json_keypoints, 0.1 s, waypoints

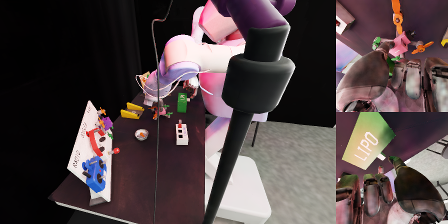R 211 -157 101, 18 1 -98, 4 -100 0, 31, tips -52 -68 199, -48 -108 199, -28 -75 101, -8 -76 93, 11 -84 84. L 408 16 75, 0 -2 -100, 39 -92 2, 28, tips -48 77 195, -47 114 194, -28 79 96, -7 80 91, 13 87 82. Camera 236 816 597, 12 -82 -55, -99 -15 0
{"right": {"points": [189.5, -157.6, 219.2, 209.7, -131.3, 101.0, 211.9, -182.6, 101.1], "thumb": [-52.4, -68.2, 199.4], "index": [-48.1, -107.5, 199.4], "middle": [-28.2, -74.5, 100.9], "ring": [-8.4, -76.0, 92.8], "little": [11.3, -83.9, 83.7]}, "left": {"points": [407.6, 18.2, 194.6, 417.1, -5.9, 75.1, 398.3, 37.8, 74.3], "thumb": [-47.5, 77.1, 194.7], "index": [-46.6, 114.1, 194.3], "middle": [-27.7, 78.8, 96.3], "ring": [-6.8, 80.2, 90.7], "little": [12.5, 86.6, 82.2]}}

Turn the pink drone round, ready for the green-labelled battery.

{"right": {"points": [190.1, -157.2, 219.1, 210.3, -130.7, 100.8, 212.6, -184.2, 101.3], "thumb": [-52.3, -68.4, 199.3], "index": [-48.0, -107.2, 199.3], "middle": [-28.1, -74.5, 100.9]}, "left": {"points": [412.7, 12.7, 190.6, 417.3, -8.2, 71.0, 407.7, 29.4, 70.3]}}
